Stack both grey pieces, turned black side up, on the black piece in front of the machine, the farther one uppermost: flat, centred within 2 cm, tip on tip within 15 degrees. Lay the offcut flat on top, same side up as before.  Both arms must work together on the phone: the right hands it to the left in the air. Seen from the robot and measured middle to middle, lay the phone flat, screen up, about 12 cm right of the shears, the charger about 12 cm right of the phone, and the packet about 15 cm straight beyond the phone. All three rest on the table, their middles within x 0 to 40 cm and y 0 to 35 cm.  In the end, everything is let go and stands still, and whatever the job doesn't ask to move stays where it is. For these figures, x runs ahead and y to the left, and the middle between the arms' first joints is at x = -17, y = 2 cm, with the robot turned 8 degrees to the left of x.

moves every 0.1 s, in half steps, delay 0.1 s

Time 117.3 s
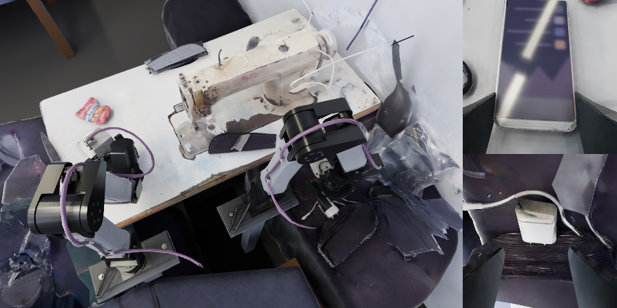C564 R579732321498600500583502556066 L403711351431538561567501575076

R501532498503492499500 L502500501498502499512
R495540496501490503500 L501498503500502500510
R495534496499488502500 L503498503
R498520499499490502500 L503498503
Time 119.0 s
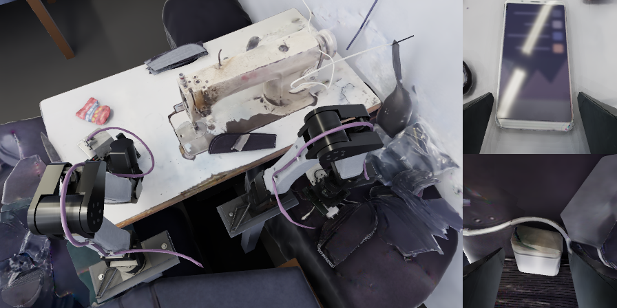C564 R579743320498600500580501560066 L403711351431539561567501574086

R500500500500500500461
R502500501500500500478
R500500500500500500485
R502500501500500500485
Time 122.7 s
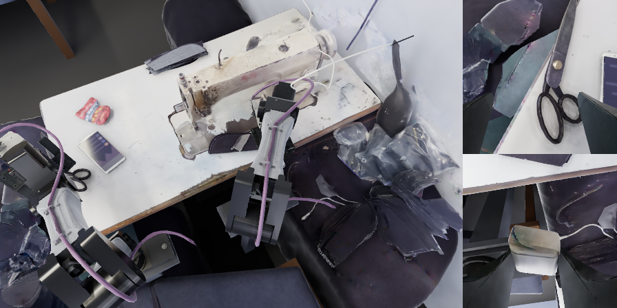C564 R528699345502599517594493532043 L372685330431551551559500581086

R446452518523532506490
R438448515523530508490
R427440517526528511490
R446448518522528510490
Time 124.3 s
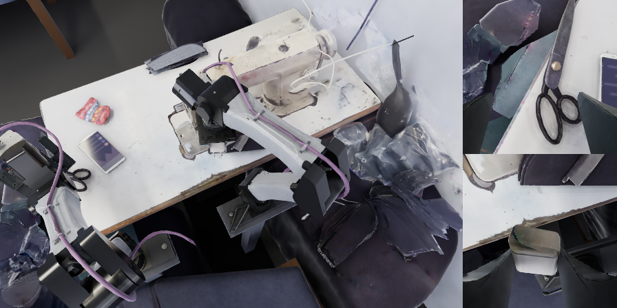C564 R487677348496593536599500511043 L372685330431552551559499580086

R441456518512518508490
R434456520513516506490
R416454522513514506490
R439460518511514506490
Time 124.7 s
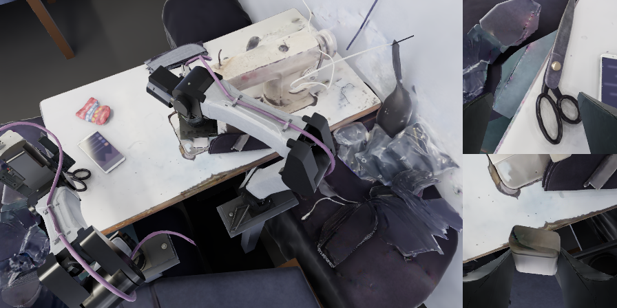C564 R476674350498593537600499508043 L372685330431552551559499580086

R439464519510514508490
R429466523508514507490
R414468524508514507490
R435472518507512504490
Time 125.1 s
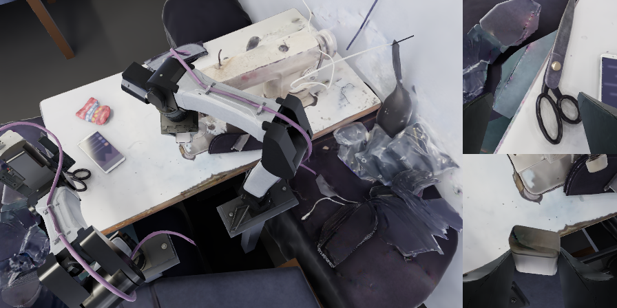C564 R465672353500593538600498504043 L372685330431552551559499580086

R438478521504512506490
R431482530503512505490
R417488533501512504490
R437490523501510504490
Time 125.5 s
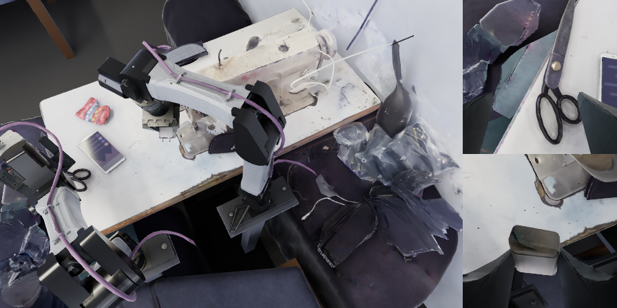C564 R454673357503593536600497500043 L372685330431552551559499580086

R441498524496512507490
R435502529490514509490
R425514536487514508490
R446510528487512506490
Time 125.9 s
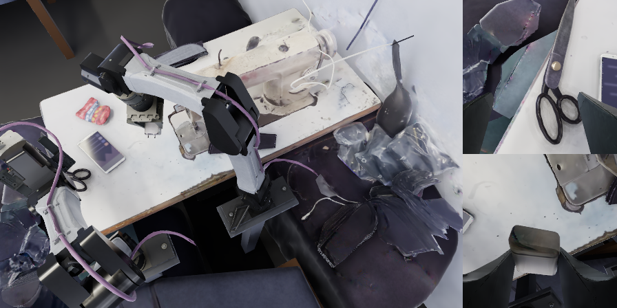C564 R443676361505595531600496496043 L372685330431552551559499580086

R453516526485514508490
R452520530482516511490
R443534538477518511490
R458526526480514508490
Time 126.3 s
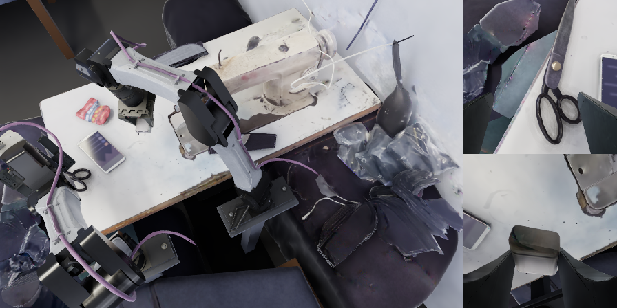C564 R436683367506598521599496491043 L372685330431552551559499580086

R459532520480514510490
R456534519479514512490
R452546524477518513490
R463536517482516511490
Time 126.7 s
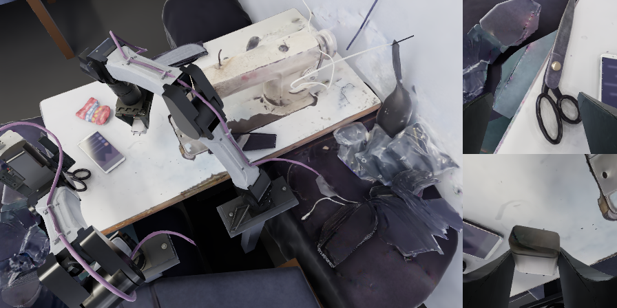C564 R431693370506599508599495486043 L372685330431552551559499580086

R463538509486514510490
R458532505491512514490
R458536505492512512490
R468536502493512508490
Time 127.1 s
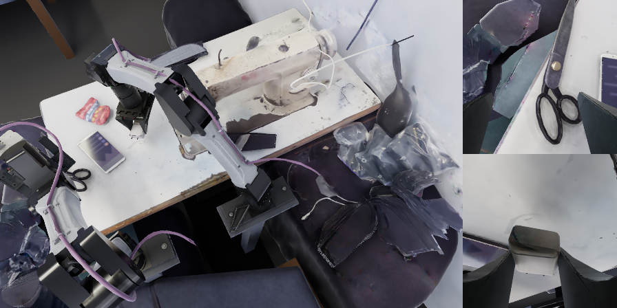C564 R427702371504600501598496482043 L372685330431552551559499580086

R478524501494510506490
R485518501496508505490
R492518499497508503490
R496524499497508501490
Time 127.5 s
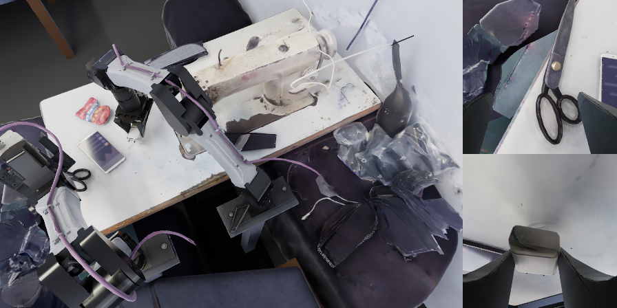C564 R424705371501600500598499480043 L372685330431552551559499580086

R499526497498506499490
R499522497498506499490
R499520497498506499490
R499520497498506499490
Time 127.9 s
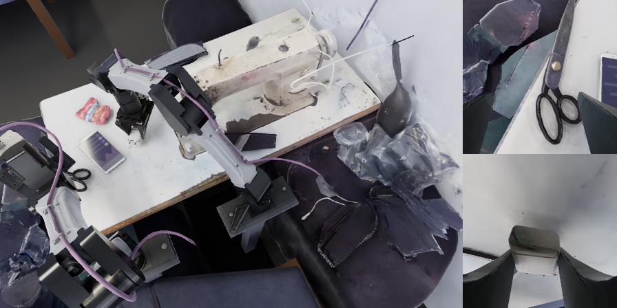C564 R424709371501600499598498480043 L372685330431552551559499580086

R499518497498506499490
R499514497
R499508497
R499504497
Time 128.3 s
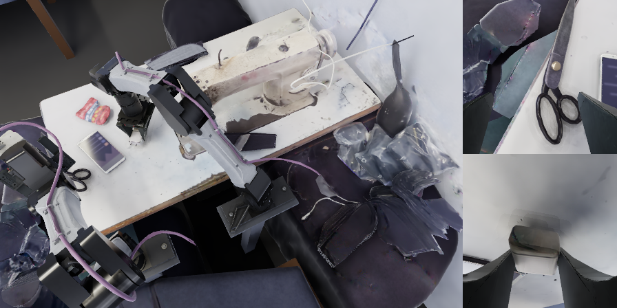C564 R424711371502600499598498480043 L372685330431552551559499580086

R499504497
R496502499
hold
hold
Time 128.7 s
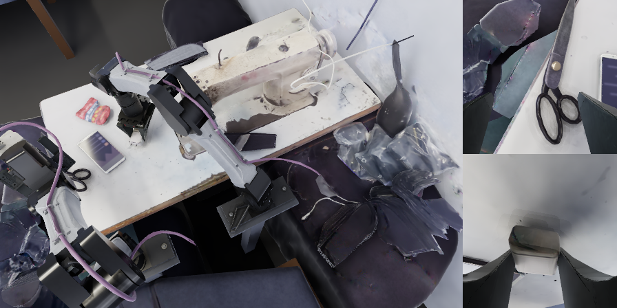C564 R424711371502600499598498479043 L372685330431552551559499580086

hold
hold
hold
hold
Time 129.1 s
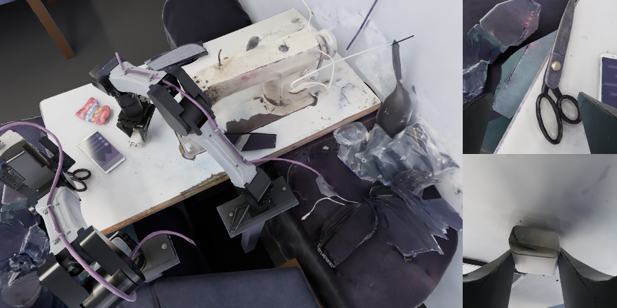C564 R424711370502600498597498477043 L372685330431552551559499580086

R500498500499500502515
R499498502499498502515
R499498502499500502511
hold
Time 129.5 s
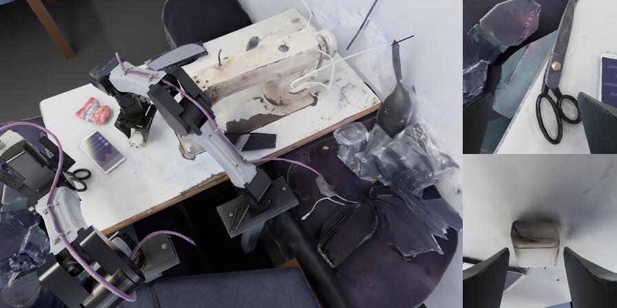C564 R424711370502600498597498477056 L372685330431552551559499580086

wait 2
R499482504
R496464507
R487430506
R481406506
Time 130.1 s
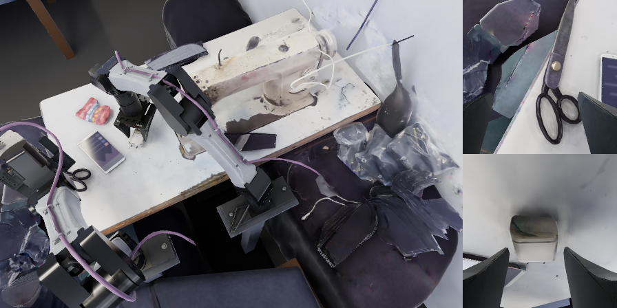C564 R424707370502600497597497477056 L372685330431552551559499580086

R490404473
R499412441
R505434442
R500440458504498506500
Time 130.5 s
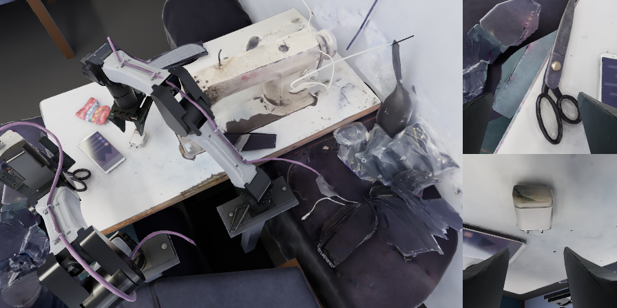C564 R424697366503600497597496477056 L372685330431552551559499580086

R499456478504500506500
R504472487
R506476487
R506476487
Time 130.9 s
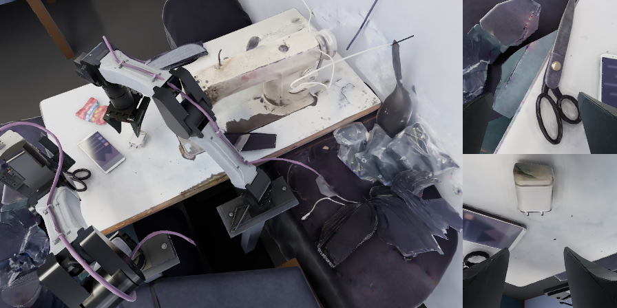C564 R423695365502600497597498476056 L372685330431552551559499580086

R504476489
R499480491
R500488494
R501498498
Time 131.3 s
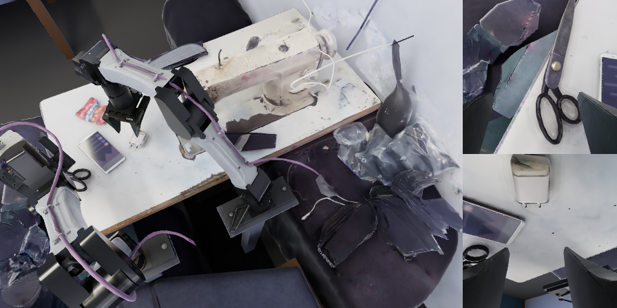C564 R424691363500600498597499477056 L372685330431552551559499580086

hold
hold
hold
hold
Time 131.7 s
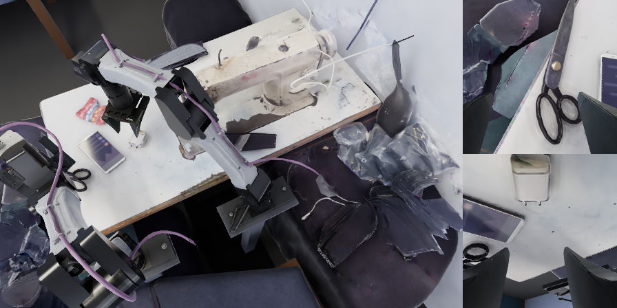C564 R424691363500600498597499477056 L372685330431552551559499580086

hold
hold
hold
hold
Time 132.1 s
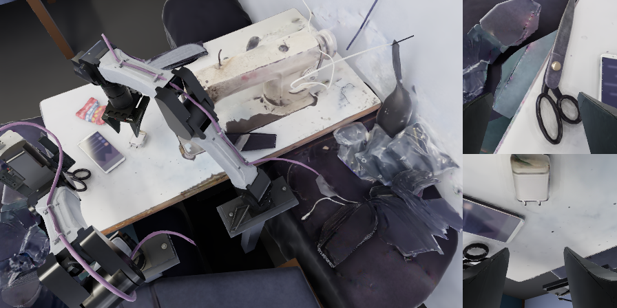C564 R424691363500600498597499477056 L372685330431552551559500580086

hold
hold
hold
hold
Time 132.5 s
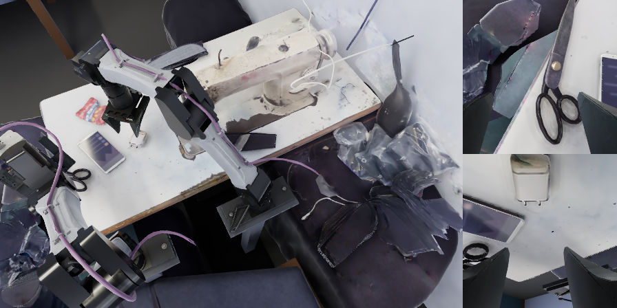C564 R424691363500600498597499477056 L372685330431552551559500580086

done
